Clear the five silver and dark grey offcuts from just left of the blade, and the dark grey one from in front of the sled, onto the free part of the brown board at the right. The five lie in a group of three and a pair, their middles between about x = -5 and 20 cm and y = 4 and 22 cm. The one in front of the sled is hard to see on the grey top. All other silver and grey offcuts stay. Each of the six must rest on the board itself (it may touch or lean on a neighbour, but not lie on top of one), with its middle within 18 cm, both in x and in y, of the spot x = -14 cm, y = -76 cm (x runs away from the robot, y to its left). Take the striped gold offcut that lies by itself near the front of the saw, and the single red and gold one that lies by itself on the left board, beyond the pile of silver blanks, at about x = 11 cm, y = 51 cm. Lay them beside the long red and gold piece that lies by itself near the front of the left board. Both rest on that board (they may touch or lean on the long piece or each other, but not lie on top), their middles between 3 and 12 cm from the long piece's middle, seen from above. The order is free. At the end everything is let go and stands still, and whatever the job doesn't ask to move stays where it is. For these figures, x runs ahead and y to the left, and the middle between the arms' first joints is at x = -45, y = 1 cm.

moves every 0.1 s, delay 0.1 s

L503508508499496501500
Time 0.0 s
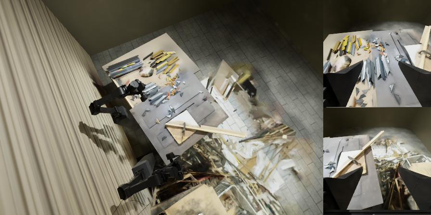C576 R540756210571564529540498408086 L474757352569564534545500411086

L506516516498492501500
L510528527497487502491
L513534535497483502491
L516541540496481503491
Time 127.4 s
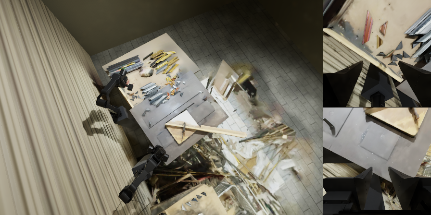C576 R496805234515593534594498465039 L412806375500600501596501472086

R473499563499472501500
R472499563499475501500
R472499563499477500500
R472499563499480499500
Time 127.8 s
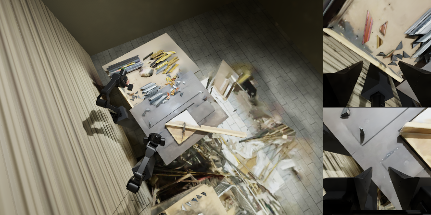C576 R485806260502593536600498500039 L412806375500600501596501472086

R472498563500482500500
R476499555499484500500
R479499548499485500500
R487506530499491500500
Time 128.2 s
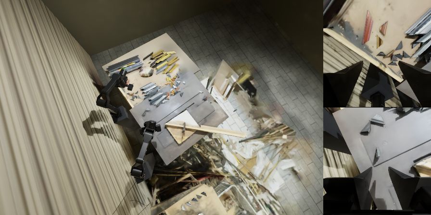C576 R475806283493594534597498524039 L412806375500600501596501472086

R494513516500497500500
R499509505
R500503502
hold
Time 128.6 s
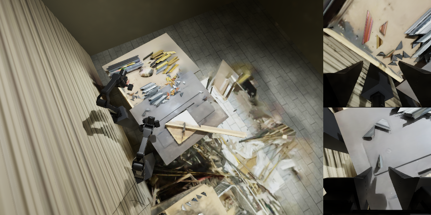C576 R474810286492594533596499527039 L412806375500600501596501472086

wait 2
R500508503
R500517506
R500521507
R500520507
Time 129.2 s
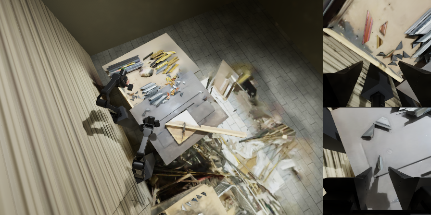C576 R474815288492594533596499527039 L412806375500600501596501472086

R499517506
R499514505
R499512505
R499512505
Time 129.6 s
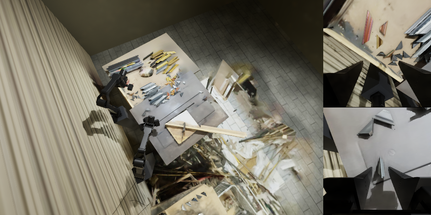C576 R473821290492594533596498527039 L412806375500600501596501472086

R499507503
R500502501
R500500500499499500495
R501500500500499500495
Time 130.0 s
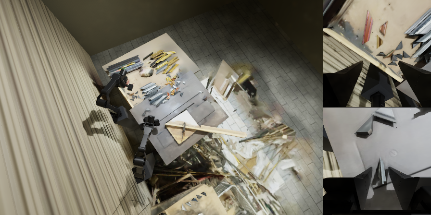C576 R473823291492594533596499527035 L412806375500600501596501472086

R500500501500500500492
R500500500500500500492
R500499500500500500495
R500500500500500500492
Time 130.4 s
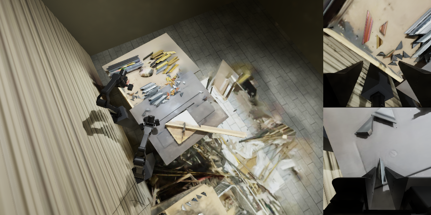C576 R473823291492594533596499527024 L412806375500600501596501472086

R500500500500500500492
R500500500500500500492
R500500500500500500495
R500500500500500500494
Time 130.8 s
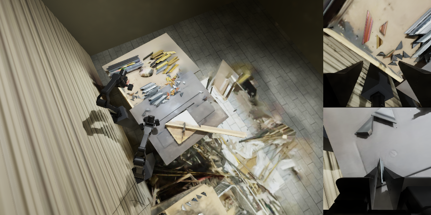C576 R473823291492594533596499527012 L412806375500600501596501472086

R500500500500500500495
R500500500500500500495
R500500500500500500495
R500500500500500500506
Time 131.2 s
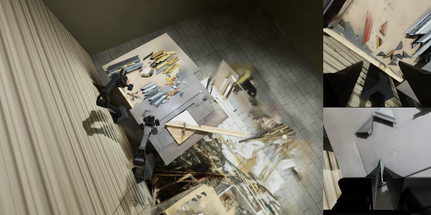C576 R473823291492594533596499527010 L412806375500600501596501472086

R500495499
R500490498
R501484497
R501481497
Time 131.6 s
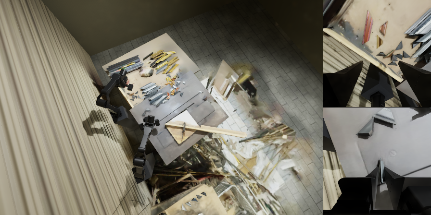C576 R473820290492594533596499527010 L412806375500600501596501472086

R501488499
R500496500
hold
hold
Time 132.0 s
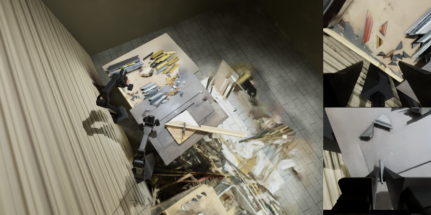C576 R473817290492594533596499527010 L412806375500600501596501472086

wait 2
R503488495500501500500
R506478489500502500500
R514468474500507500500
R520464463500512500500
R527471451499517500500
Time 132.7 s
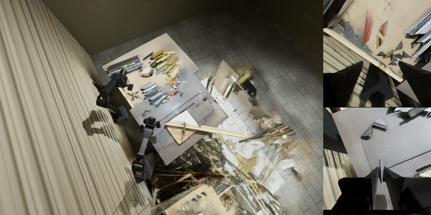C576 R478805281495594534598499519010 L412806375500600501596501472086

R531478446500519500500
R534489442500520501500
R534494442500520501500
R535498441499523500500
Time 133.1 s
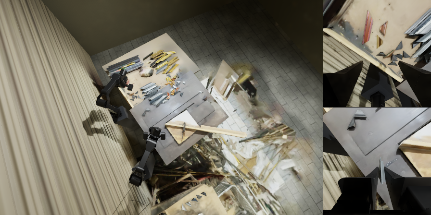C576 R491799258504594534600499491010 L412806375500600501596501472086

R534499442499525500500
R535501442500527500500
R535501441500528501500
R535500440500530500500
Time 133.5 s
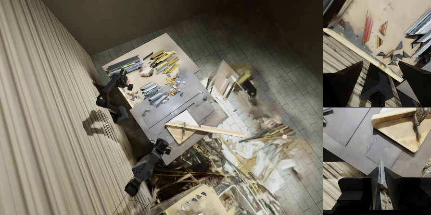C576 R505798235515594530590500456010 L412806375500600501596501472086

R535500440500531500500
R535501440500532500500
R535500440500532500500
R534500440500533500500
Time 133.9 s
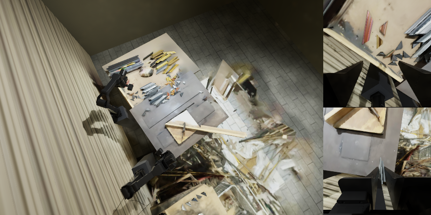C576 R519798210527594521562499422010 L412806375500600501596501472086

R534500440500533500500
R534500441500531500500
R535499441500530500500
R535499441500529500500
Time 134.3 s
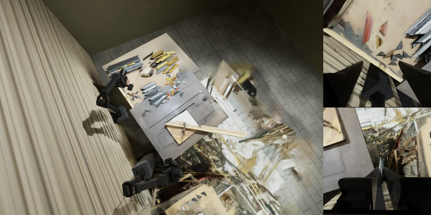C576 R533798185533594507522499403010 L412806375500600501596501472086

R534499440500528500500
R534499440500526499500
R533499441500524499500
R534499441501522500500
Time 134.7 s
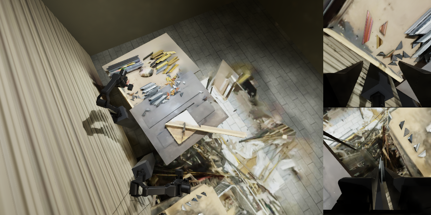C576 R546798161534594494485499401010 L412806375500600501596501472086

R534500441501521500500
R534503442500519500500
R533507442500518500500
R532516444500517500500
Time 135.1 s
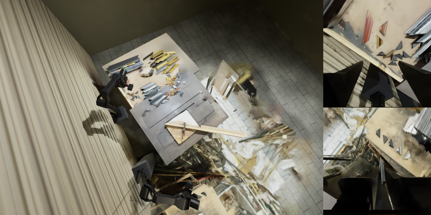C576 R559800138531594486459500409010 L412806375500600501596501472086

R532523446500516499500
R529534451500514499500
R528540454500513499500
R526545458500512500500
